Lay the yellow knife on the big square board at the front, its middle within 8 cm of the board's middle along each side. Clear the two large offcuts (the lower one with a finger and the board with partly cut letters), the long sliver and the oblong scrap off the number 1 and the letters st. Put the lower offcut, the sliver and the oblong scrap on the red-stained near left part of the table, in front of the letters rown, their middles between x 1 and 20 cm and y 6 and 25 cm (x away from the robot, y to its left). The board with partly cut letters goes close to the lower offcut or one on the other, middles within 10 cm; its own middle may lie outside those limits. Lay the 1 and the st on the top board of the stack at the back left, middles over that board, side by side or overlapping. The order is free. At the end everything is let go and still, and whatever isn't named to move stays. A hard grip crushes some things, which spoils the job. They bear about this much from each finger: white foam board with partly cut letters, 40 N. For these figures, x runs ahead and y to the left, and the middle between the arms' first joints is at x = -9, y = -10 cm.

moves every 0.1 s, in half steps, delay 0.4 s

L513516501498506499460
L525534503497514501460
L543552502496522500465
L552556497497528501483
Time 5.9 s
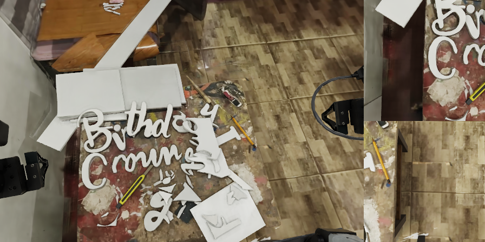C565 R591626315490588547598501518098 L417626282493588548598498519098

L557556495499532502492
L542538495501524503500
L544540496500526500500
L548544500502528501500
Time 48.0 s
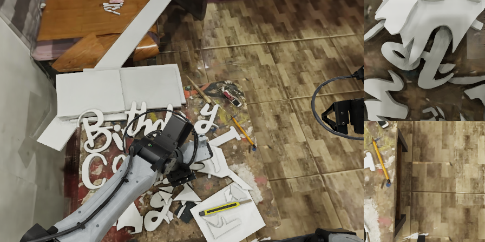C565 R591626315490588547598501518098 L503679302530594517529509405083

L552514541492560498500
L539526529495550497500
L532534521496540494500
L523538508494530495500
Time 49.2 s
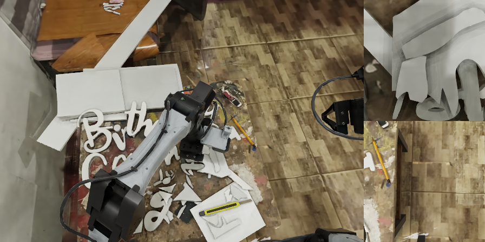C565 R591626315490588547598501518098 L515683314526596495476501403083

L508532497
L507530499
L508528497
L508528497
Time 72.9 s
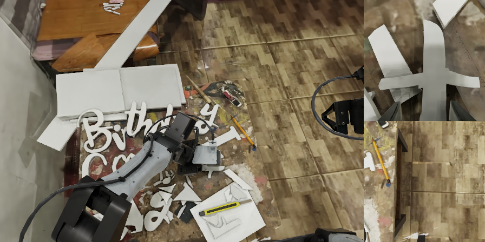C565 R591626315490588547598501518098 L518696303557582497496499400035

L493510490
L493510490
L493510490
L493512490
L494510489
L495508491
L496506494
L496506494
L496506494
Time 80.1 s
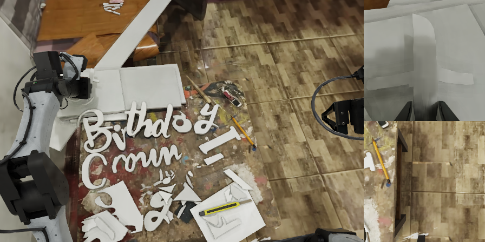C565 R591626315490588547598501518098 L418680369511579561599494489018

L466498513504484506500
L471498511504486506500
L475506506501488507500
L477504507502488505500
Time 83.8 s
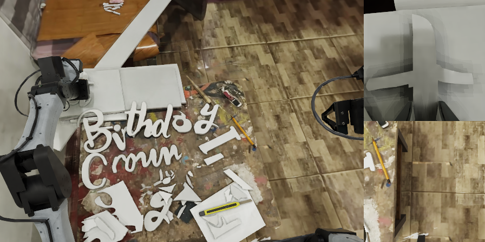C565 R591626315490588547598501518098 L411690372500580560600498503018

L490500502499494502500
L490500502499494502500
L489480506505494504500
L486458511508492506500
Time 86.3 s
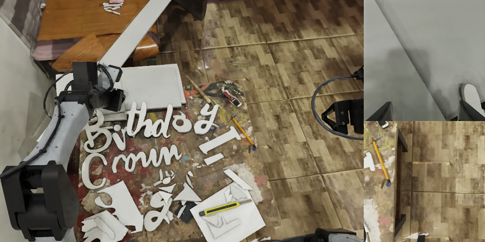C565 R591626315490588547598501518098 L449680357520581556595498469046

L558448483513518500500
L564450481513520500500
L573452476511522501500
L560450484512518499500
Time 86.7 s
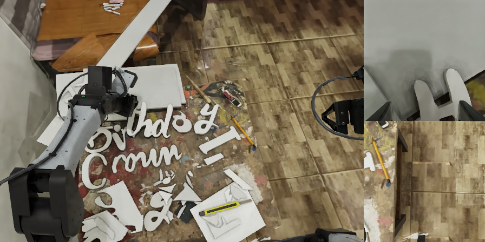C565 R591626315490588547598501518098 L461681353526581552591497459046

L563450483512518499500
L565452479512518499500
L573454474512520499500
L559452481512518499500
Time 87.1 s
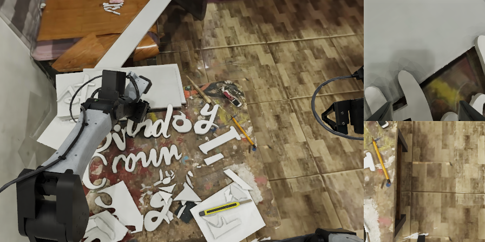C565 R591626315490588547598501518098 L471682349531581549586497450046

L561452482512518497500
L566452482512520497500
L574456477510522498500
L560454484510518498500
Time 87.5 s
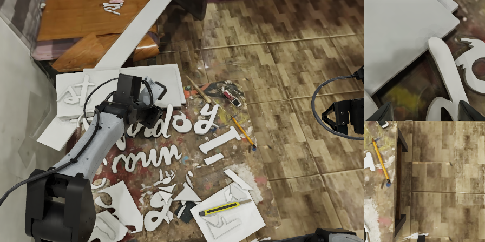C565 R591626315490588547598501518098 L482683344536582544581496441046

L563458483510518498500
L566460482511518496500
L575462480508520497500
L561464486508518497500
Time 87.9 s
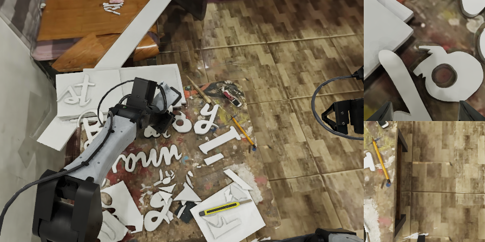C565 R591626315490588547598501518098 L493684340541582540574496433046

L565466488508518497500
L570468490509520495500
L580474488506522496500
L564482490505518498500
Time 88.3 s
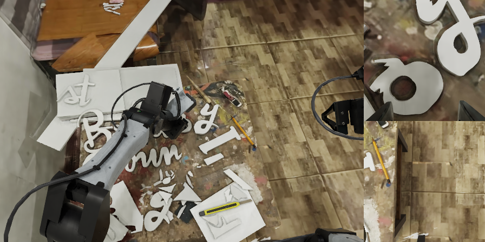C565 R591626315490588547598501518098 L503684334545582535567495426046

L567486489505518498500
L569486488505518498500
L578484489506518496500
L567484489504514495500
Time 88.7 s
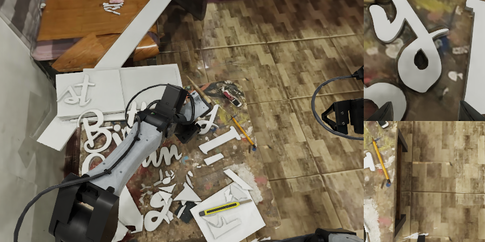C565 R591626315490588547598501518098 L514683330549582530559495419046

L553496494504512495500
L539504500503510497500
L535510505503510497500
L532506508506508496500
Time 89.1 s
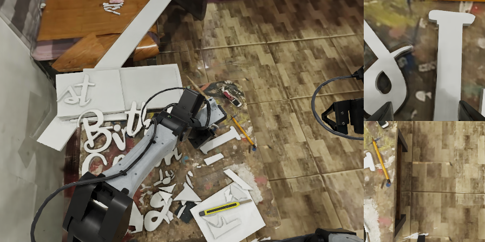C565 R591626315490588547598501518098 L524685326551582525551494414046

L532498506509508495500
L532490508509508495500
L523488508506506496500
L515494511507502499500
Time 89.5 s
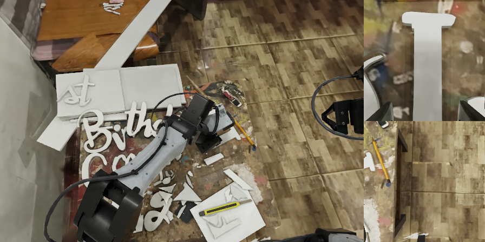C565 R591626315490588547598501518098 L528690324552583521547493412046

L513492515509498500500
L513492515513498501500
L509500515511496505500
L501506512508494506500
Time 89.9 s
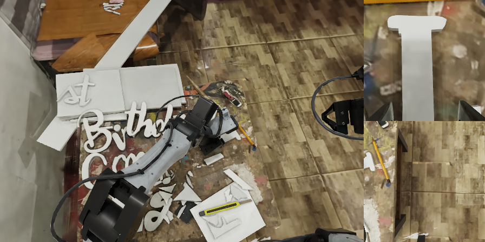C565 R591626315490588547598501518098 L530692323552583520545493411046

L499506513506494505500
L498504510505494504500
L497504507505494504500
L498504508503496503500
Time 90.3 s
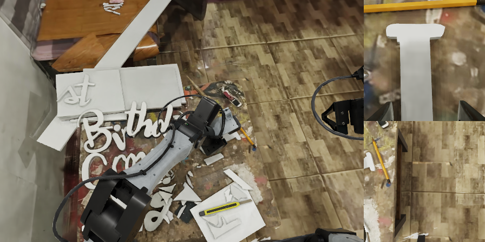C565 R591626315490588547598501518098 L532692323553582522544496410046

L497502507503496503500
L498500508
L498500508
L498500508
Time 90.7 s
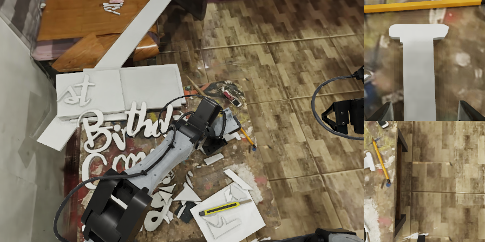C565 R591626315490588547598501518098 L532692324552582524545497411046

L498500508503496503500
L498500508
L498500508
L498500508
L498498508
L498498508
L498498508
L498498508
L498498508
L499498506
L501496507
L502496505
L502494505
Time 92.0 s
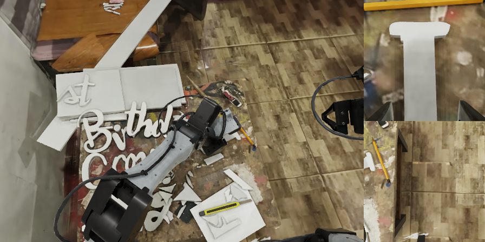C565 R591626315490588547598501518098 L532692324551583524545498411046

L504492506
L505492504
L505492504
L504490506
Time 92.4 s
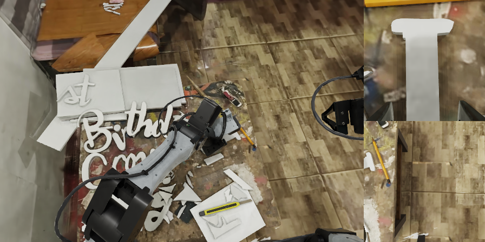C565 R591626315490588547598501518098 L531693324550583525546499411046

L504490506
L505500504
L505510503
L505510503
L503518499
L499522497
L497528497
L497524497
L497524497
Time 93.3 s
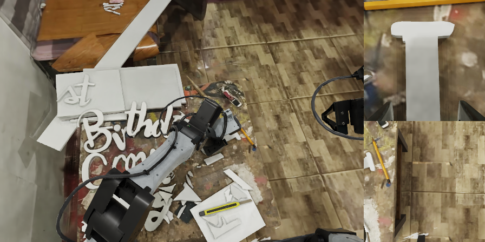C565 R591626315490588547598501518098 L532694325550583526546500411046

L498522499
L498522499
L497518497
L497514497
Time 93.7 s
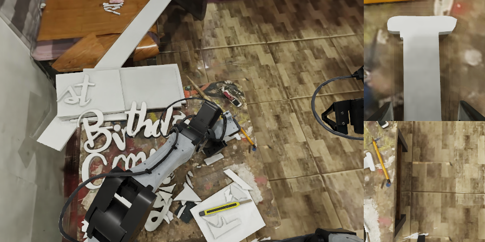C565 R591626315490588547598501518098 L532697325550583525546500411046

L499508497
L498506499
L498506499
L498506499
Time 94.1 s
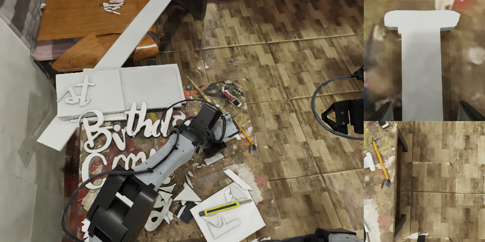C565 R591626315490588547598501518098 L532699324550583525546500411046

L498506499
L498506499
L499506497
L498504499
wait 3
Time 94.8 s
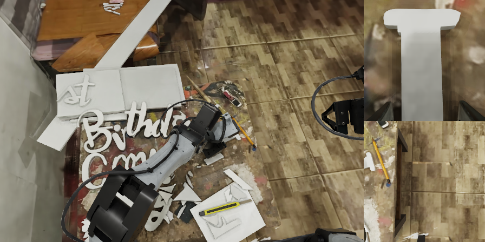C565 R591626315490588547598501518098 L532699324550583525546499411046

L500502500500500500495
L500502500500502500495
L500502500500502500492
L500500500500502500492
L500500500500502500492
L498502499500502500492
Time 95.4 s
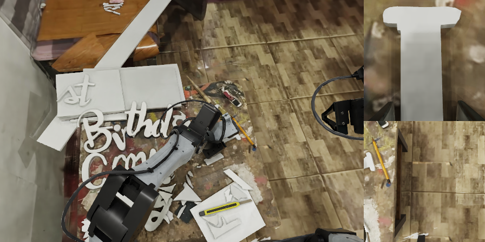C565 R591626315490588547598501518098 L532700324550583525546499411042

L499502497500502500492
L499502497500502500492
L499502497498502499492
L499502497498502499495
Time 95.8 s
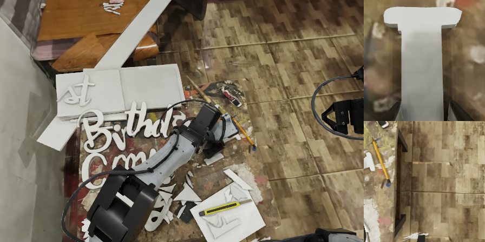C565 R591626315490588547598501518098 L532700324550583526546499411030

L499500497498502499495
L503482503503502497506
L507462508507502494500
L509416513510502492500
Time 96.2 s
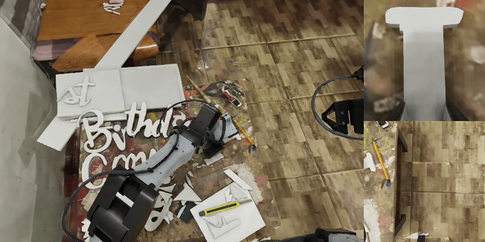C565 R591626315490588547598501518098 L532700325550583526546500411028

L510372516514502489500
L485362528515494487500
L464356545518484484500
L447366548517480486500
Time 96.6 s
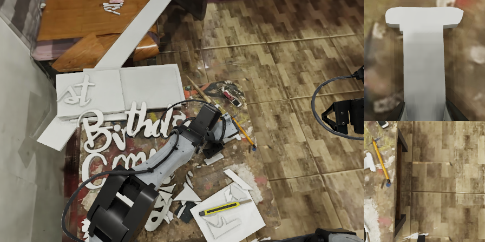C565 R591626315490588547598501518098 L532700324550583526546499411028

L424398551511474490500
L414428549508472493500
L410448542505470494500
L430452532506476496500
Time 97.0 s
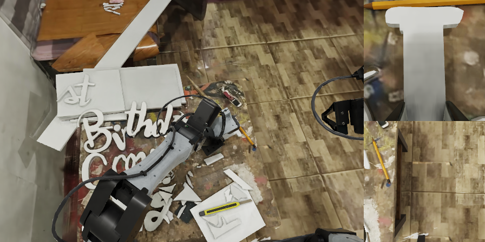C565 R591626315490588547598501518098 L529688327551581530550500413028

L431446535509476495500
L430438538511476494500
L416436545512472492500
L430438538511476494500
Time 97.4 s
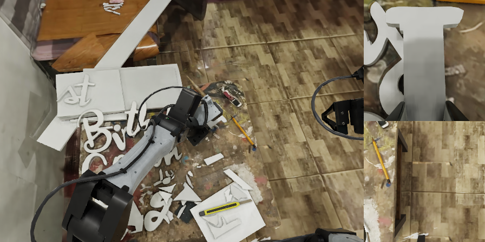C565 R591626315490588547598501518098 L516687333546581536562499422028

L429440536510476493500
L428440537510476493500
L415440542510472493500
L429440536511476496500
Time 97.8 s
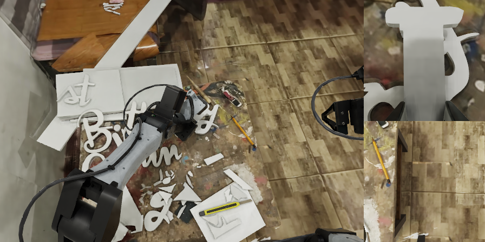C565 R591626315490588547598501518098 L505686338542581542571499430028

L429438536511476496500
L428438537511476496500
L415436542511472494500
L427436539513476495500
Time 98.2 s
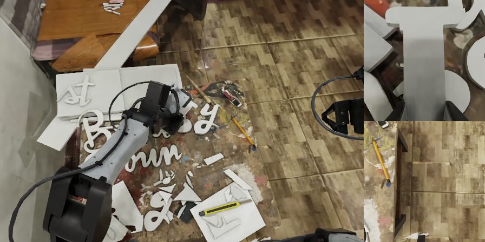C565 R591626315490588547598501518098 L493686343537581546580498440028

L429434540512476497500
L429434544512476497500
L418432550512472497500
L428436546512476497500
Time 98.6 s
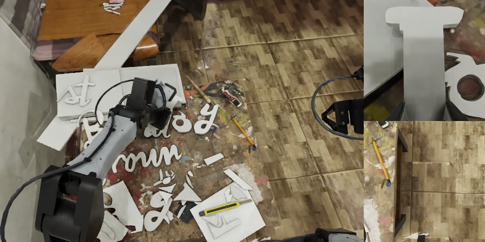C565 R591626315490588547598501518098 L482686347531581549586497450028

L427446544510476498500
L425456543508476497500
L413460550508472497500
L426470541505476498500
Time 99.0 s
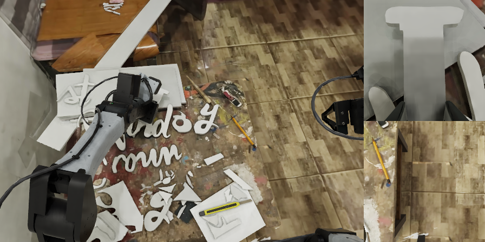C565 R591626315490588547598501518098 L472683352526580554592497461028

L425476538504476500500
L424474540504476500500
L412470548505472498500
L424470540505476498500
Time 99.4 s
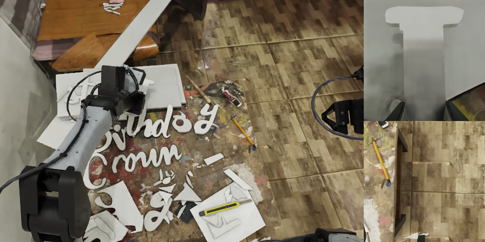C565 R591626315490588547598501518098 L461680358520579558596496472028

L423472539504476500500
L421472538504476500500
L411472545504472500500
L424472536504476500500
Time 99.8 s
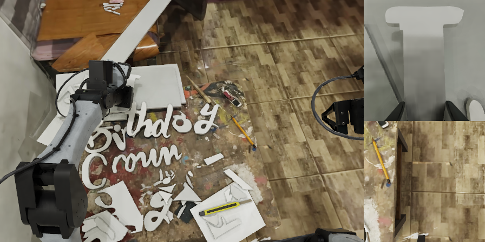C565 R591626315490588547598501518098 L450680363514579559599495484028

L430490532504478500500
L441502528504480500500
L444510527504482500500
L450506523504484502500
